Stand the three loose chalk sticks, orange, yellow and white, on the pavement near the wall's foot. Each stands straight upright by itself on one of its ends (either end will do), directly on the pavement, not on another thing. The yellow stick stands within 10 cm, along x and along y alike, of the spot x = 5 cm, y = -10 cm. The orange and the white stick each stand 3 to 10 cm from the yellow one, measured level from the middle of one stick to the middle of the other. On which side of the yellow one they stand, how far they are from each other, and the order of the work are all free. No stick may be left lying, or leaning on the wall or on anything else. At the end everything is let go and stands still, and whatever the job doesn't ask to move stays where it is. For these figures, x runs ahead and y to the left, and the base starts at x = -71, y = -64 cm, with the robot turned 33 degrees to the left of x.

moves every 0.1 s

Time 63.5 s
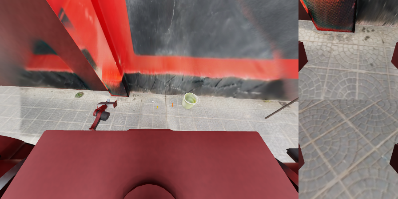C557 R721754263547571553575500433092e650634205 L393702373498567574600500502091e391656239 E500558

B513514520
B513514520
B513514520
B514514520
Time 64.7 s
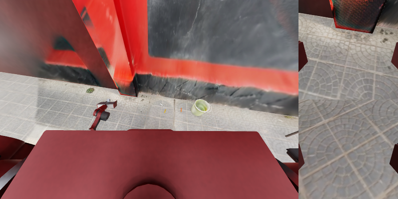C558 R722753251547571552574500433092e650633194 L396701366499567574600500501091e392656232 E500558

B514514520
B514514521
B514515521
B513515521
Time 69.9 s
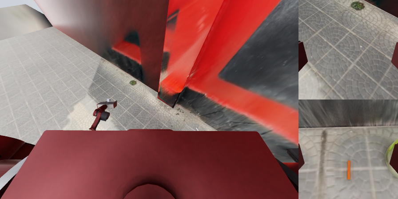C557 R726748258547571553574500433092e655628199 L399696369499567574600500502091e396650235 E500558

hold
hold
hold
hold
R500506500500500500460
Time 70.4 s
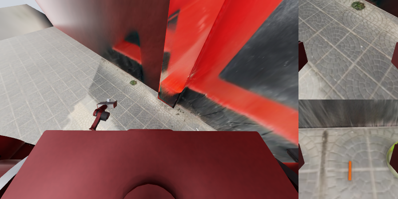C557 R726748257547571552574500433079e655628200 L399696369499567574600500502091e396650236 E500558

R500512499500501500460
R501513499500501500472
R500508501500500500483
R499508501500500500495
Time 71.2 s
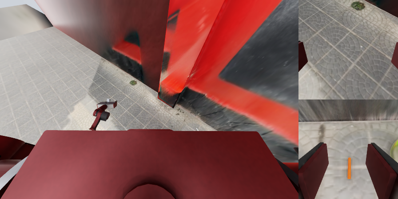C557 R726757257547571552574500433039e654634221 L399696369499567574600500502091e396650236 E500558

R500512501
R500515499
R500509499
R500509499
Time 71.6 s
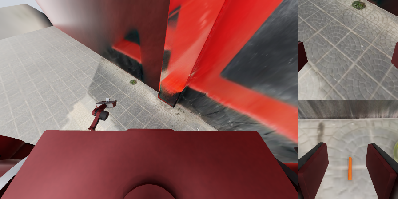C557 R725760259547571552575500434039e653638224 L397696369498567574600500503091e395654235 E500558

R500513499 L500496500
R500515499 L500497500
R500510499 L500497500
R500510499 L500496500
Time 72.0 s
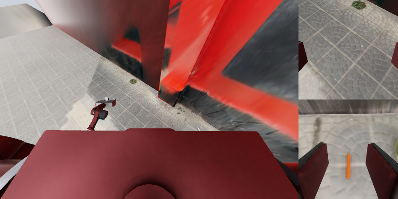C558 R722762254548572551574499432039e650640222 L396693369499567574600500502091e391655237 E500558

R500512500 L500494500
R500515500 L500496500
R500509499 L500496500
R500509499 L500496500
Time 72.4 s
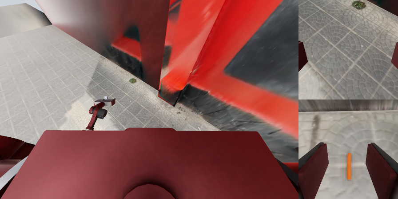C558 R722766256548571552574500433039e650644223 L395693369498567574600500502091e390660237 E500558

R500513499 L500494499
R499515499 L500496500
R500510499 L500496500
R500510499500501500500 L500495500
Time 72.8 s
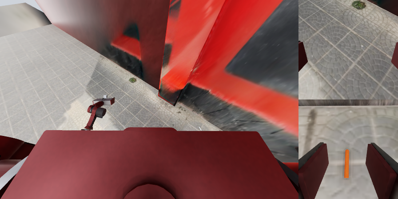C558 R723762254548571551574499433039e651640223 L396685369499567574600500502091e391655238 E500558

R500512500 L500494500
R499515500 L500496500
R500510500 L500497500
R500509499 L500496499
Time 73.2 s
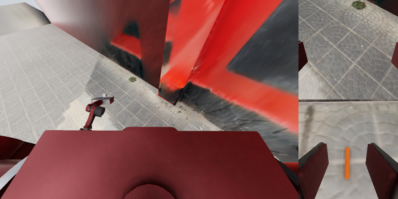C557 R723761258548571552574499433039e651639226 L395679371498567574600500503091e391654241 E500558

R500511499 L500494499
R500513499 L500496500
R500511499 L500496500
R500509499 L500496500
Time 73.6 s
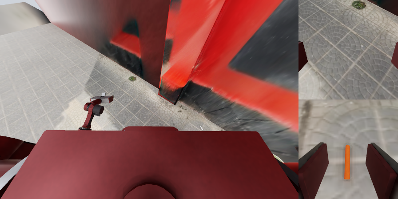C558 R719758255548571552574499432039e647636224 L391671369498567574600500502091e386650241 E500558

R500508500 L500496500
R500508500 L500496500
R499508499 L500496499
R499507499 L500496500
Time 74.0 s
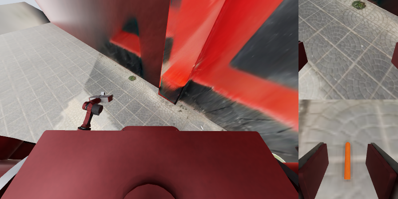C558 R722763255548571552573499432039e649641224 L394672369498567574600500502091e389655242 E500558

R500506500 L500496500
R500505500 L500496500
R500505500 L500497500
R500504500 L500497500
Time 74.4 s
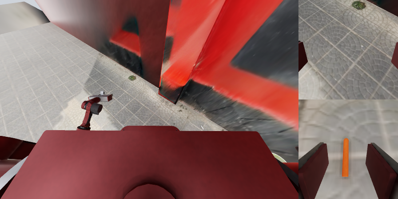C557 R719759259547571552575499433039e646637227 L390666370497567574600500504091e386651244 E500558

R500504500
R500504500 L500498500
R500504500
R500504501
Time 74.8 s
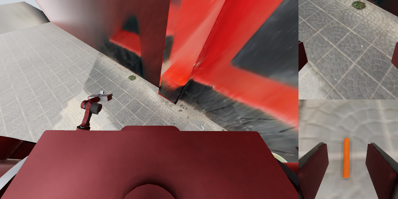C557 R719759259547571552575499433039e646638228 L390665370497567574600500504091e386651245 E500558

R500504500
R499504500
R500504500
R500503500
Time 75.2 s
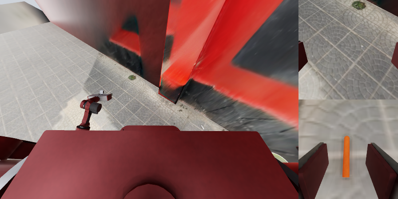C558 R723762255548571552574499433039e649641224 L395667369498567574600500503091e389654245 E500558

R500503500
R500503500
R500504500
R500504500
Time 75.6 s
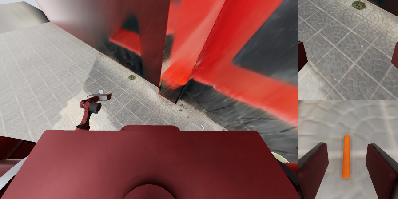C558 R723762255548571552574499433039e649642224 L395666369498567574600500503091e389654246 E500558

hold
hold
hold
hold
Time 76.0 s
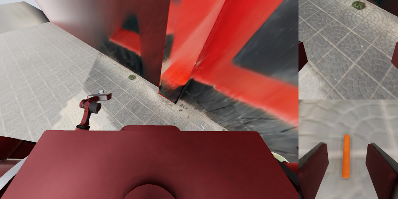C558 R723762255548571552574499433039e648642224 L395665369498567574600500503091e389654246 E500558

hold
hold
R500504500
R499508500500501500500
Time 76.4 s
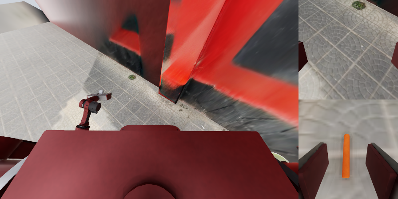C557 R721760257548571551573499432039e646639227 L395662374499567574600500502091e388651252 E500558

R499509500
R499507500
R499507500
R500506500
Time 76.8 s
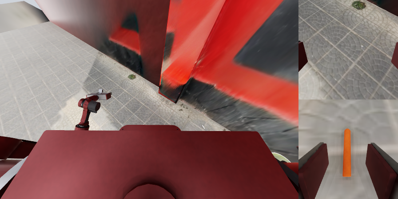C557 R723761257548571551573499432039e648640227 L396660373499567574600500502091e389651251 E500558

R500506500
R500505500 L500498499
R500505500 L500498500
R499504501 L500498500
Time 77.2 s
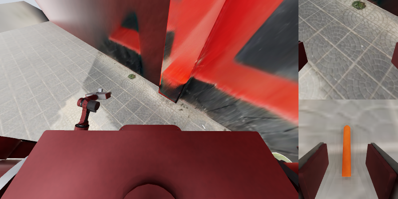C557 R723761257549571551573499431039e647640226 L396659373499567574600500502091e389651252 E500558

R499504500
R500503500 L500498500
R500503500
R500503500
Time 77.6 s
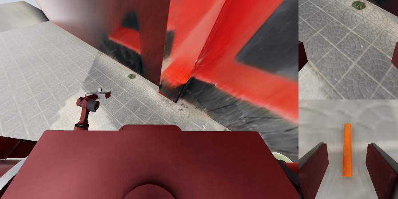C557 R719764255549571551573499432039e644643224 L392660370498567574600500502091e386654250 E500558

R500504500
R500504500
R500504500
R500503500
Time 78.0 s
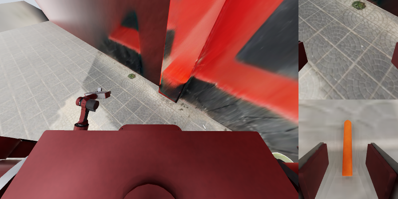C557 R719764255549571551573499432039e643643224 L392658370498567574600500502091e386653251 E500558

R500502500
R500502500
R500503500
R500504500
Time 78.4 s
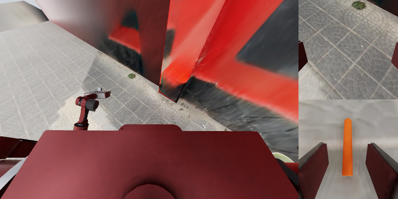C558 R720761256548571551573499432039e644641225 L392655370498567574600500503091e386651251 E500558

R500502500
R501501500
hold
hold
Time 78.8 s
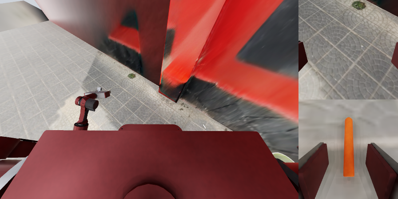C558 R720761257548571551573500432039e644641225 L392654370498567574600500503091e386651251 E500558

R499501500500501500461
R500500500500501500461
R500500500500500500487
R500500500500500500492
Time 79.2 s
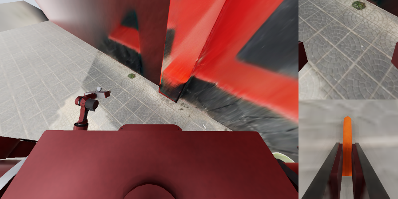C558 R719761257548571551573500431008e644641225 L392654370498567574600500503091e386651251 E500558

R500500500500500500492
R500501500500500500492
R500497500
R500494500
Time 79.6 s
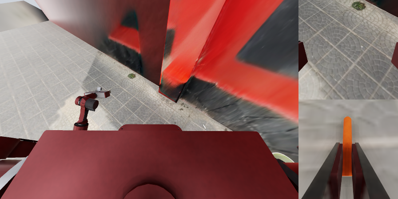C558 R719761257548571551573500432008e645640224 L392654370498567574600500503091e386651251 E500558

R500490500
R500487500
R500489500
R504486496e490495523 L500502500e501486489
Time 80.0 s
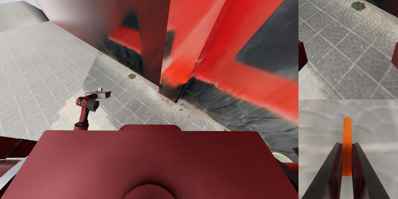C557 R719762255549571551573499431008e647639215 L392658371499567574600500502091e386653251 E500558

R501486499e499487504 L500503500e501487489
R491491501e504485478 Le500492493
R500490497 L499503500e500496495
R500491497e511486486 L500503500e501496495
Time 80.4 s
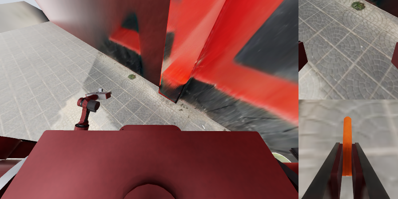C557 R721757257548571551573500431008e650634211 L396658373499567574600500501091e389651252 E500558

R501494499e510490497 L500503500e501496495
R502497500
R501499501
hold
